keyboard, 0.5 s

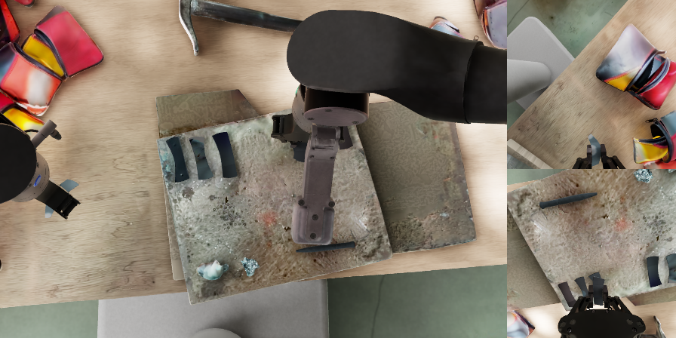R 109 791 191, 1 100 0, -100 1 7, 15. L -203 791 117, 0 100 0, -78 0 62, 14. Camera 857, 6 98 19, 100 -6 0

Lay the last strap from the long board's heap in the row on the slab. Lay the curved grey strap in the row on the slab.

R> a29 f12 w3 q17 x6 L> r1 q13 x14
